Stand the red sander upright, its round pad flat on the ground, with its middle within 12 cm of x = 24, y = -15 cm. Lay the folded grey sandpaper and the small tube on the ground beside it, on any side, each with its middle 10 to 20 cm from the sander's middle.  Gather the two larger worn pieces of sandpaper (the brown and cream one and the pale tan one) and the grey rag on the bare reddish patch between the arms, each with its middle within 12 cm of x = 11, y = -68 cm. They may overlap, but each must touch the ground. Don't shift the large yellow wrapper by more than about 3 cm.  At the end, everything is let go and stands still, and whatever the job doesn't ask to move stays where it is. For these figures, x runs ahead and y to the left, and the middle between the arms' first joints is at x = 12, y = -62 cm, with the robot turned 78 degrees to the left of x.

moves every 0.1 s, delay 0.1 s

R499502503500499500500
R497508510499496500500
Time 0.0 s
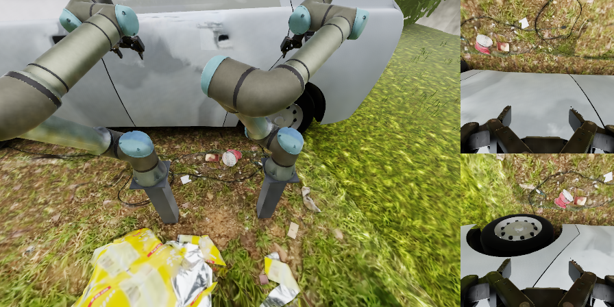C547 R577586494498589546400501495088 L388588485497589545400499494087

R492517522498491499500
R485528534497486499500
R475540544496482498500
R462552551495478498500
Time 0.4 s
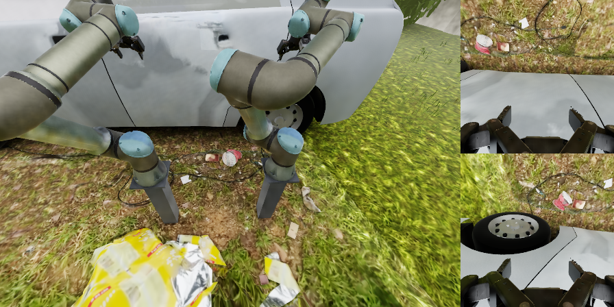C547 R573592503493590544402501483088 L388588485497589545400499494087

R446565554494474497500
R430576552494471497500
R412588545494469496500
R397598532495468495500
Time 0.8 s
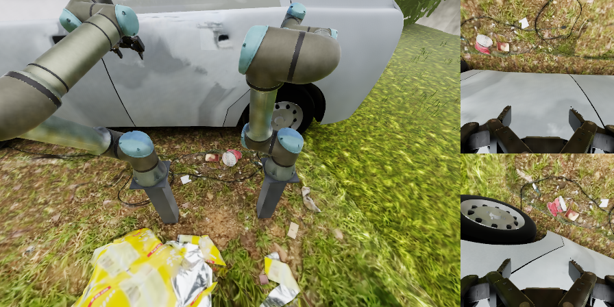C547 R553616522484593534412502452088 L388588485497589545400499494087

R383607515495467494500
R422571504496479496500
R419573490496478496500
R410583475497475495500
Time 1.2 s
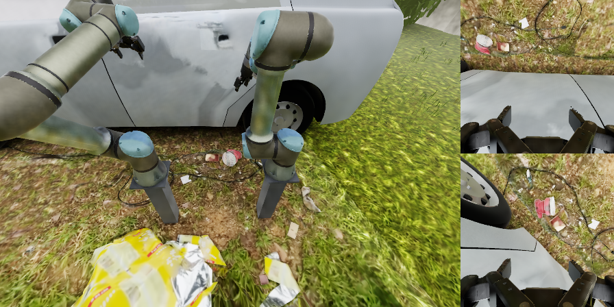C547 R519648528480595522434503425088 L388588485497589545400499494087

R419575475498478496500
R425574463498479496500
R424580448498477495500
R431572451498479495500
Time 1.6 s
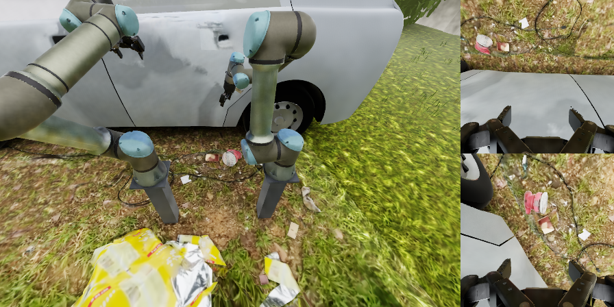C547 R490675518480597513458504409088 L388588485497589545400499494087

R444566445499481495500
R448567437499480496500
R436588411498474494500
R454573418499478495500
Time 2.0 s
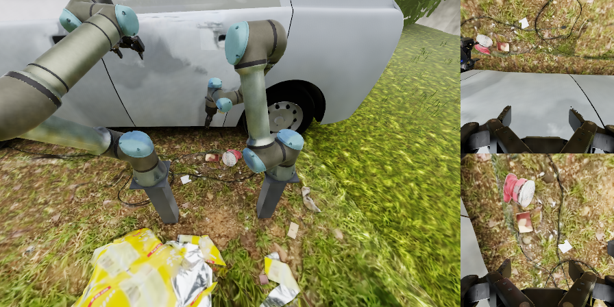C547 R466702496483598506485504401088 L388588485497589545400499494087

R469559428499482496500
R481543445500486497500
R490526466500491498500
R496512485500496499500
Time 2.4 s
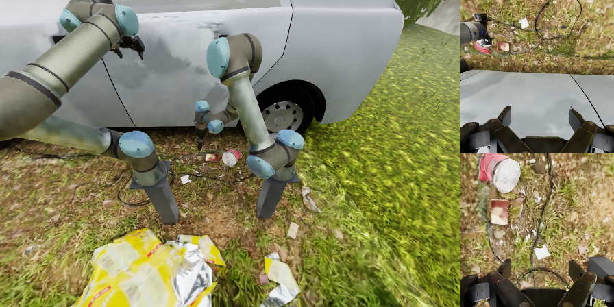C547 R454722472487599502507503400088 L388588485497589545400499494087

R500504496
hold
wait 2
R499505505
R496518521500502499500
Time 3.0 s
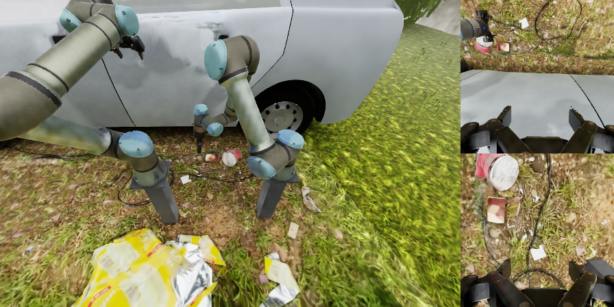C547 R453724469488599502509503400088 L388588485497589545400499494087

R493538543500503498500
R494560563500505496500
R500580574499505496500
R507595578499506495500
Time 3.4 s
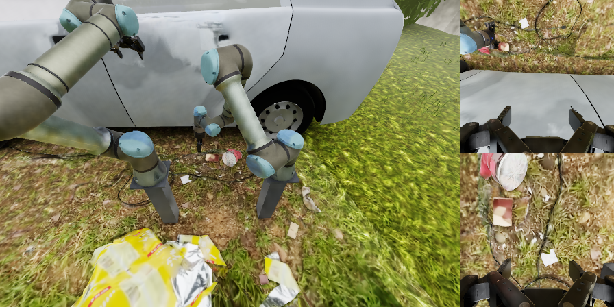C547 R452739485491600502505502400088 L388588485497589545400499494087

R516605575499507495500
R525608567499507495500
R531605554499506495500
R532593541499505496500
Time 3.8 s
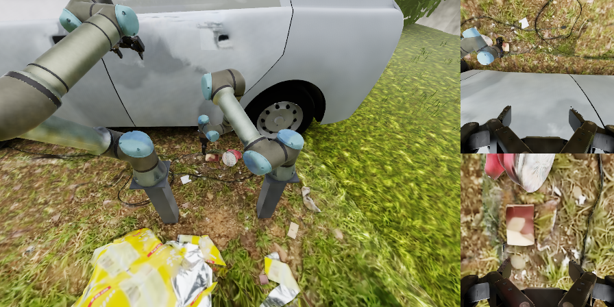C547 R456772509496600501497501400088 L388588485497589545400499494087

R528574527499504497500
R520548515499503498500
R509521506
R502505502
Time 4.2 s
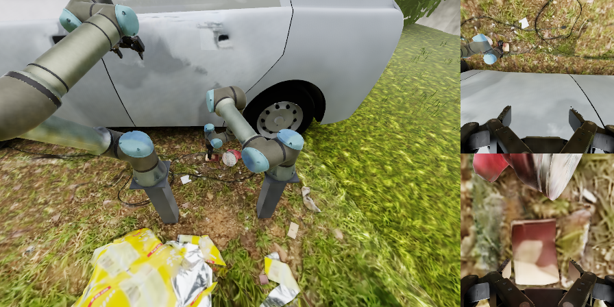C547 R467801521500600500492500400088 L388588485497589545400499494087

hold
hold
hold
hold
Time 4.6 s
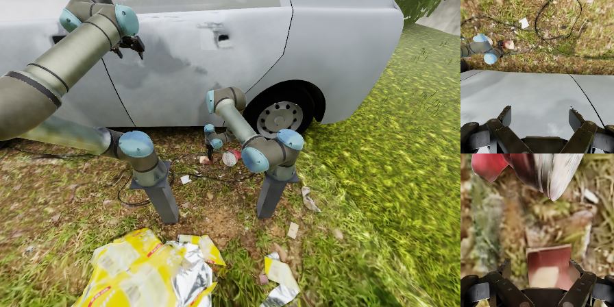C547 R467802521500600500492500400088 L388588485497589545400499494087

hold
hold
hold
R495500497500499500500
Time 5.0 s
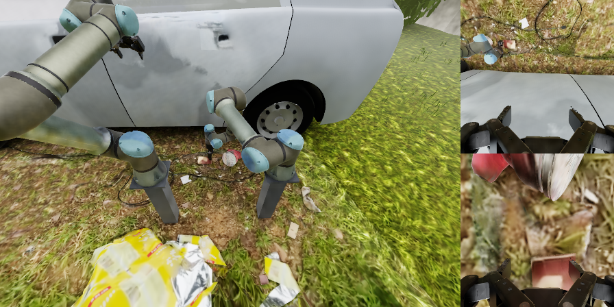C547 R467802521500600500492500400088 L388588485497589545400499494087

R490500495500498500500
R490500495
R491500495500498500500
R492501495
R490501494500498500500
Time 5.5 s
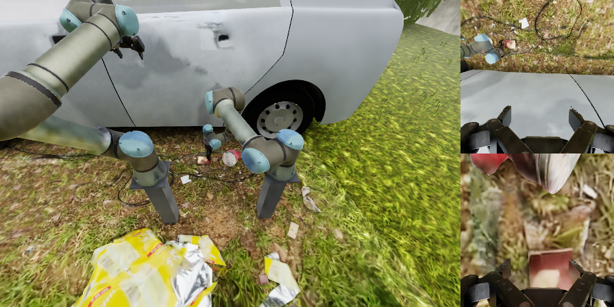C547 R464801520500600500494500400088 L388588485497589545400499494087

R491501495500498500500
R492502494
R492502494500498500500
R493502494
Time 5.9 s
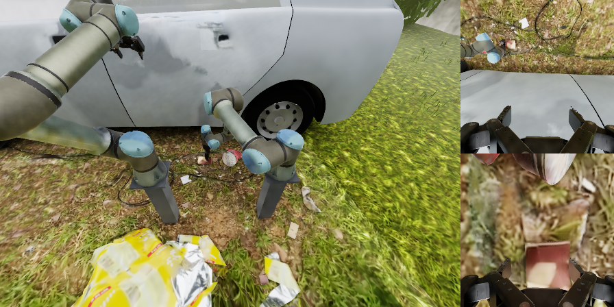C547 R461801518500600500496500400088 L388588485497589545400499494087

R494501495500498500500
R495501496
R495501496
R495501496499499500500
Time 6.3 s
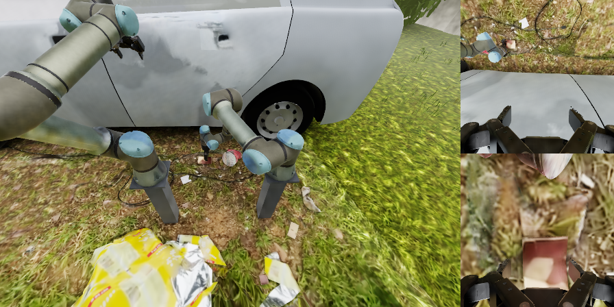C547 R458801517500600500498500400088 L388588485497589545400499494087

R496502496
R496502496500498500500
R497502496
R497501497
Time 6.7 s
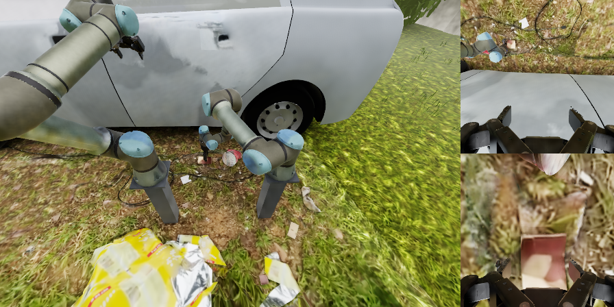C547 R457801517500600500499500400088 L388588485497589545400499494087

R498501497
R498501496
R497501497
R497501497
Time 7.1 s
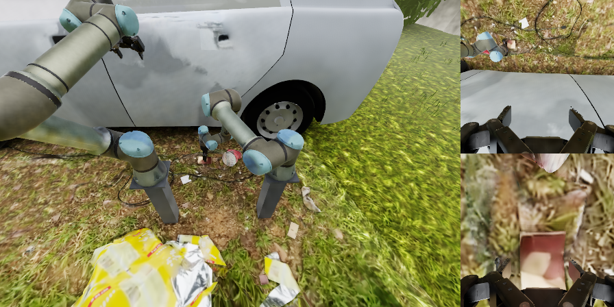C547 R456801516500600500499500400088 L388588485497589545400499494087

R497501497499499500500
R498502496
R498502497
R497501497
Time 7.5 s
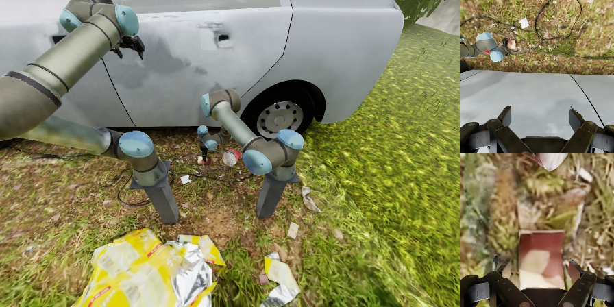C547 R455801516500600500500500400088 L388588485497589545400499494087

R497501497500499500500
R497501496
R497501498
R498501498
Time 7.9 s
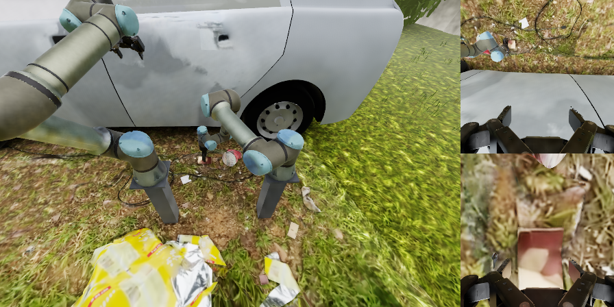C547 R454801515500600500501500400088 L388588485497589545400499494087

hold
R501502498
R501502498
R501502498
hold
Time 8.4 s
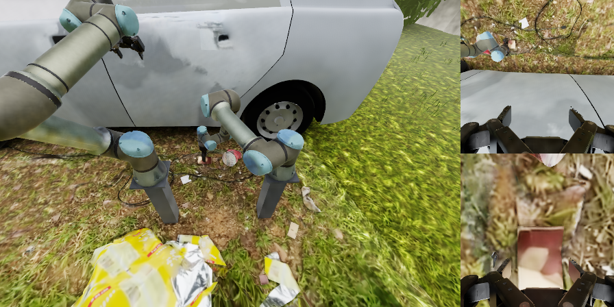C547 R454801515500600500501500400088 L388588485497589545400499494087

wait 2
R499502499
R499503499
R499504500
R499504501
R498504501
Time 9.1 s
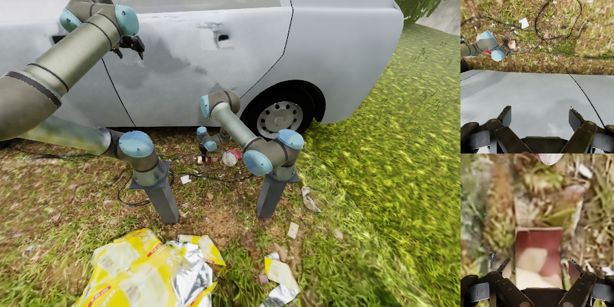C547 R454803514500600500501500400088 L388588485497589545400499494087

R498503501500499500500
R499502500
R500502500
R500503500
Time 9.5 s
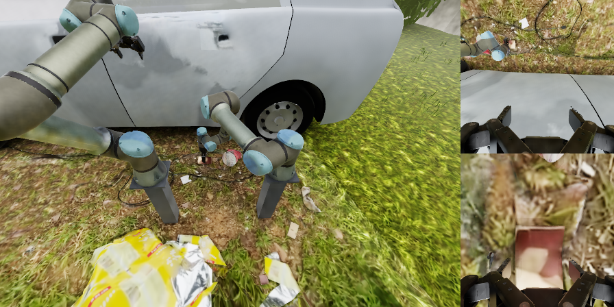C547 R454804514500600500502500400088 L388588485497589545400499494087

R499503501
R499502501
R499502501
R500503500
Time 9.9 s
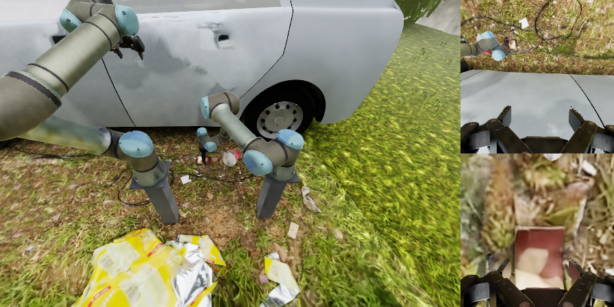C547 R454805514500600500502500400088 L388588485497589545400499494087

R499503501
R500503501
R499502501
R500502500
